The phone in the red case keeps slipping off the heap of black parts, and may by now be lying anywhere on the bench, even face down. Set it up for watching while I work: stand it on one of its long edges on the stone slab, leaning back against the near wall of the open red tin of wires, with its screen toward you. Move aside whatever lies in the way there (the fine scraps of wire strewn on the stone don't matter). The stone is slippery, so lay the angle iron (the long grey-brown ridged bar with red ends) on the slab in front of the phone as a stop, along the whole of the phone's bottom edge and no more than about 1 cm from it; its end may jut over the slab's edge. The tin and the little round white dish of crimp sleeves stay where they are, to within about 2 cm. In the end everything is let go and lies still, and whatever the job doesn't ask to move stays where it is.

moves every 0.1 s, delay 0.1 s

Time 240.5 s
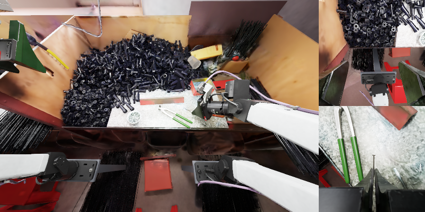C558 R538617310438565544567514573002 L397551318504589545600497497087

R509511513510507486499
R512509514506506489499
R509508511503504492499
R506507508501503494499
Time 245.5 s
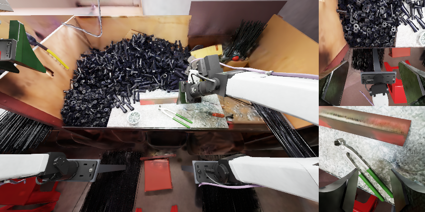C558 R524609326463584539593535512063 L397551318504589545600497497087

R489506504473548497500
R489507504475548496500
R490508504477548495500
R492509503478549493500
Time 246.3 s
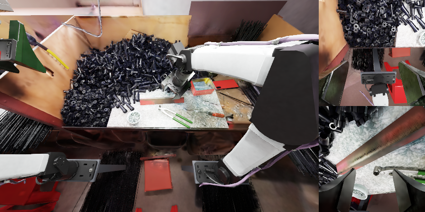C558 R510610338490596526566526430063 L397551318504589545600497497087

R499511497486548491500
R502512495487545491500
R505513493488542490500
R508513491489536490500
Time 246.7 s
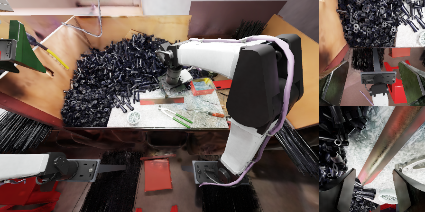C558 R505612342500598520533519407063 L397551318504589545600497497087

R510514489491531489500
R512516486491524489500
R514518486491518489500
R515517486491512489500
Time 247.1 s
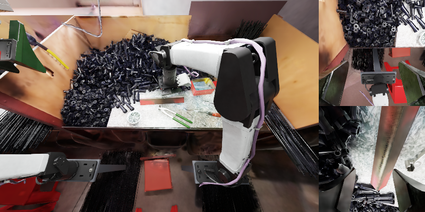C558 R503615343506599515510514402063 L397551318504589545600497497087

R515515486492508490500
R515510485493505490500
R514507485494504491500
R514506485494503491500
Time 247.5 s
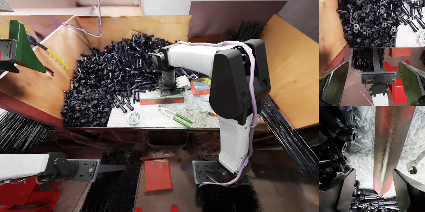C558 R504617343508599513506512401063 L397551318504589545600497497087

R514506485494502491500
R514506485494502491500
R514506485494502491500
R512506486494502492500
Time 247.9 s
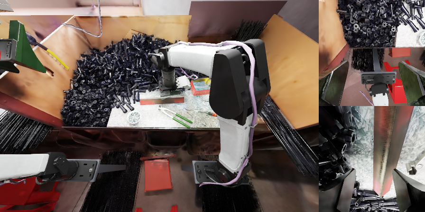C558 R505617342511599512505511401063 L397551318504589545600497497087

R510505489495501494500
R507503492496501496500
R504501495
R501499498
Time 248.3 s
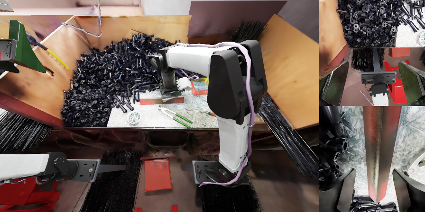C558 R507618339516598507504507400063 L397551318504589545600497497087

R500500499
hold
hold
hold
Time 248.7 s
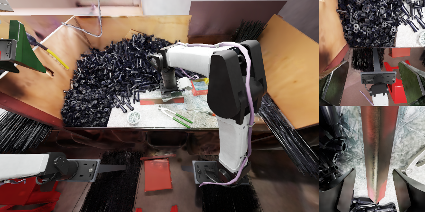C558 R507618339517598507504506400063 L397551318504589545600497497087

R497502500500499501500
R494503500
R491504501500498501500
R489504501500497501500
R488503502501497501500
R489502502501497501500
R491500503
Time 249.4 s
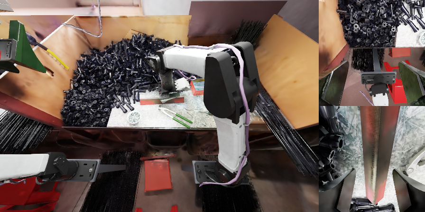C558 R504620339517598507507506400063 L397551318504589545600497497087

R495503503
R498505501499499500500
R500508500
R500510500498499500500
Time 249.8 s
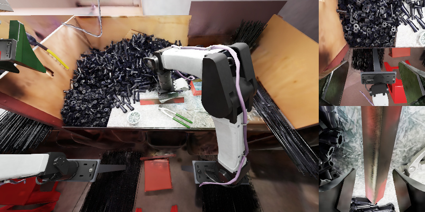C558 R503621339517598506507505400063 L397551318504589545600497497087

R500509500498499500500
R500510500498499500500
R500510499498499500500
R500509500498499500500
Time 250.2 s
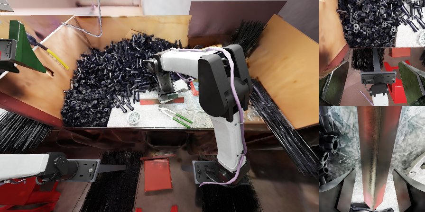C558 R504624338519598504507502400063 L397551318504589545600497497087

R500509500498499500500
R500507500
R500507500499499500500
R500509499498499500500
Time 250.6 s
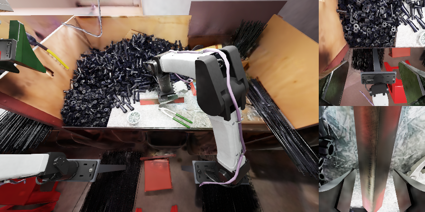C558 R504626338520598502507501400063 L397551318504589545600497497087

R501512499
R501514498497499499500
R500500500500500500500
hold
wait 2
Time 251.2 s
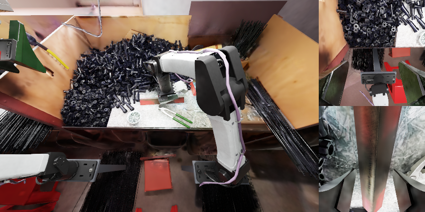C558 R504626338520598502507501400063 L397551318504589545600497497087

R500501500500500500460
R500500500500500500460
R500501500500500500460
R500501500500500500460
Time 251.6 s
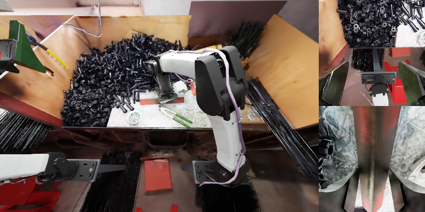C558 R504626338520598502507500400051 L397551318504589545600497497087

R500501500500500500460
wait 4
R500493500
R500487501
R508473500500495501490
R515459500500491501490
R529450499500485502490
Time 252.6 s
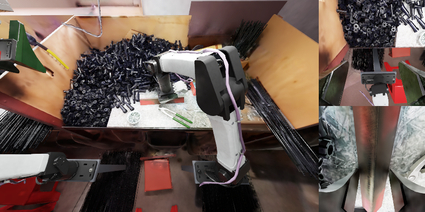C558 R504626337520598501510499401051 L397551318504589545600497497087

R540441498501482502490
R552437498504484502490
R559439493504486501490
R562451488504491499490
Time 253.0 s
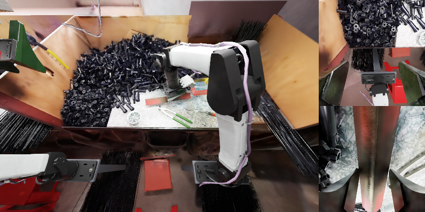C558 R517616337520598502522497403051 L397551318504589545600497497087

R561463486503495499490
R561474486504498499490
R562479491506501500490
R562483496509503501490
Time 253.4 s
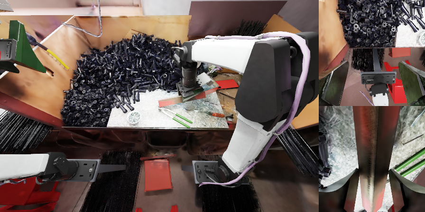C558 R536613330522598497522492403051 L397551318504589545600497497087

R560486501511504502490
R555491507513503503490
R552496512514503503490
R546502520515502502490
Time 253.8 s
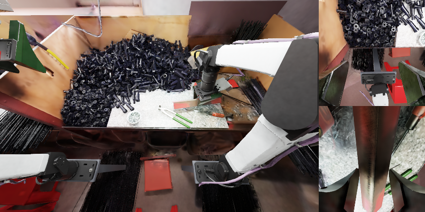C558 R556616327521598496513493401051 L397551318504589545600497497087

R542505525515501502490
R529505525513499502490
R519507522510498501490
R509508516506498501490
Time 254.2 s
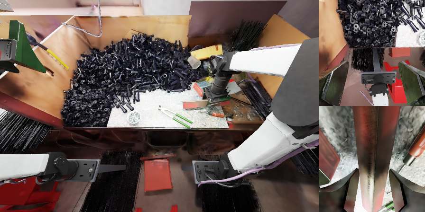C558 R567621330521598501509499400051 L397551318504589545600497497087

R504510510502498502490
R503505507502498502490
R503500507503499502490
R503495508505499502490
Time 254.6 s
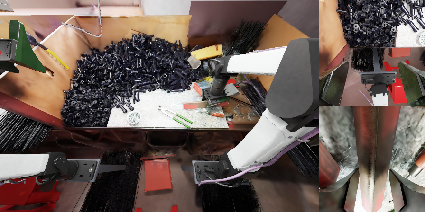C558 R567626330520598498510496401051 L397551318504589545600497497087

R503494509505499502490
R503494509505499502490
R503494509505499502490
R503494508505499502490
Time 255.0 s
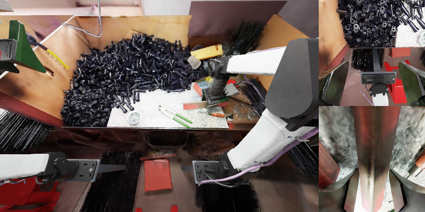C558 R567626331520598498511496401051 L397551318504589545600497497087

R502494508505499502490
R500494506504500501490
R499494504503500501490
R498494502
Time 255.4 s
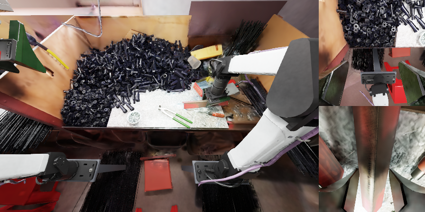C558 R568626332519598501511499401051 L397551318504589545600497497087

R499495502
R499495501
R500495501
R500495501
R500496501
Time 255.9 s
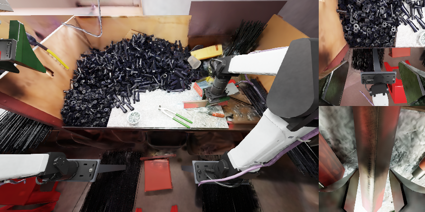C558 R568625332518598502511500401051 L397551318504589545600497497087

R501498500
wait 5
R500502499
R500504499498500500490
R500504499498500500514
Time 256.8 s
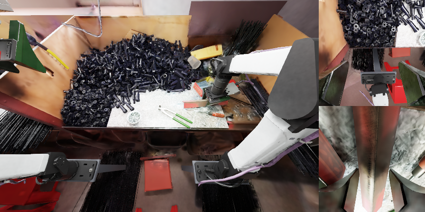C558 R568625332518598502511500401051 L397551318504589545600497497087

R500503500499500500509
R500503500499500500507
R500504499
R500506499
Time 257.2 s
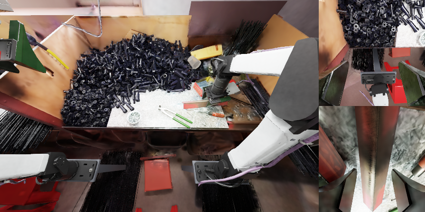C558 R568624333518598503511501401060 L397551318504589545600497497087

R500507498
R500507498
R500503498
R500498498
R502478496
R504458493498499499500
R514446493497495498491
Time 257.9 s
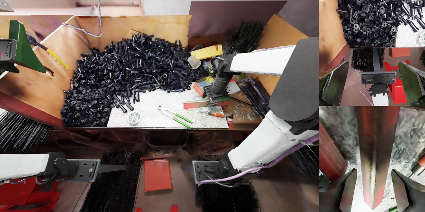C558 R568620333519598504511502401059 L397551318504589545600497497087

R524441490495491497491
R526458511498486496485
R522477531500481495490
R514496542502479495485
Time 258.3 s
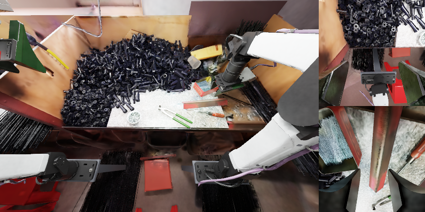C558 R575602341520597513520509403042 L397551318504589545600497497087

R510513545500479495491
R507522531498485496495
R505521524498489497500
R503516514499493498500
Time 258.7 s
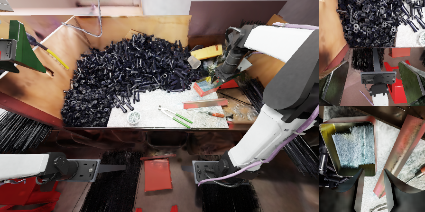C558 R576605350521597516535508407033 L397551318504589545600497497087

R502513511499496499500
R501510508
R501510507
R501509507
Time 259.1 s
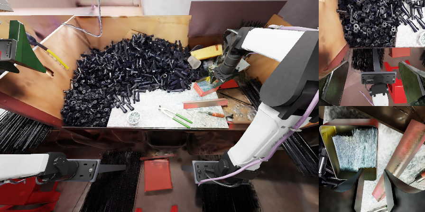C558 R577607351521597515538507408033 L397551318504589545600497497087

R501508507
R501509507
R501508507
R501507506
R501504504
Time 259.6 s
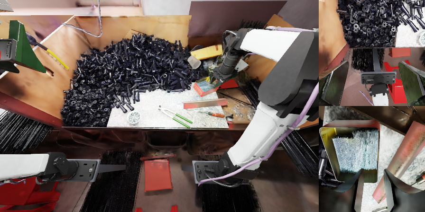C558 R577609352520597515539506408033 L397551318504589545600497497087

R500500503
R500499502
hold
hold
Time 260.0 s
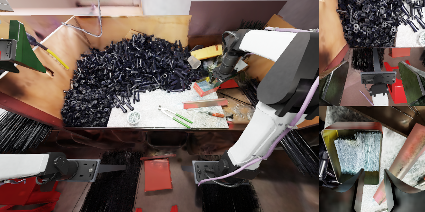C558 R577609353521597516539507408033 L397551318504589545600497497087

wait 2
R501503498
R501506496498500500500
R501509495497500500500
R501510494496500500500
R501511494496500500500
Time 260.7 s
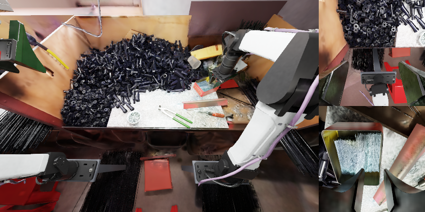C558 R577610353520597515539506408033 L397551318504589545600497497087

R501512494496500500500
R501512494496501500500
R501513494496501500500
R501513493496501500500
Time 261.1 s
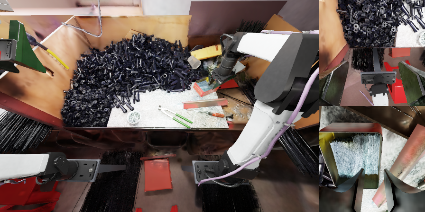C558 R577613353520597512539504408033 L397551318504589545600497497087

R501512493496501500500
R501512493495501500500
R501513492495501500500
R501510493496501500467
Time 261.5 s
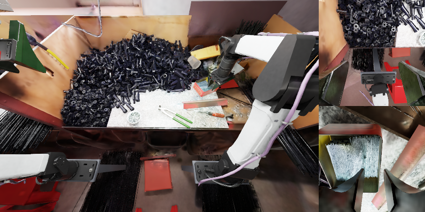C558 R577616353520598510539501408033 L397551318504589545600497497087

R501505495498501500467
R501503495498501500485
R500503496
R500503496
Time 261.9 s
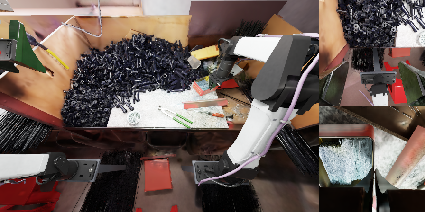C558 R577617352520598509540500408002 L397551318504589545600497497087

R500503496
R500503496
R500503497
R500502497
R500502497
R500502498
R500502497
R500502497
R500502498
R500502498
R500502498
R500502497
R500502497
R500502498
R499502497
R499501497499503500499
R497501496499506500499
R495500495500509500499
R492500493499512500499
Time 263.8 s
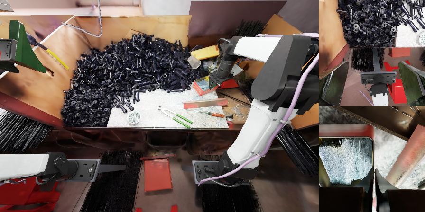C558 R577617352520598509537501407002 L397551318504589545600497497087

R490499491499514500499
R488499490498516500499
R485499489498516500499
R482499489498514500499
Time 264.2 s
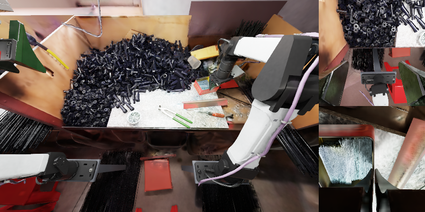C558 R577617351522597506521501402002 L397551318504589545600497497087

R480499488498512501499
R478499488498508501499
R477499488498505502499
R476499489498502502499
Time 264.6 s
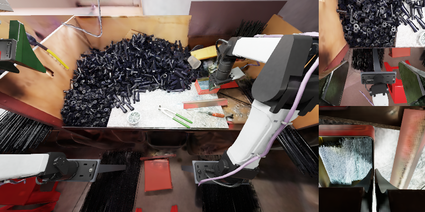C558 R576617350525597504509502400002 L397551318504589545600497497087

R475499489497499503499
R476499490497497503499
R477499491497496503499
R478499491497496504499
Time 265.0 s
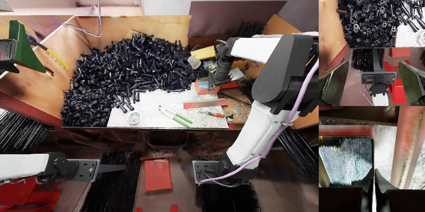C558 R575617349526597503506502400002 L397551318504589545600497497087

R479499491497496504499
R479499491497496504499
R479499491497496504499
R479499491497495504499
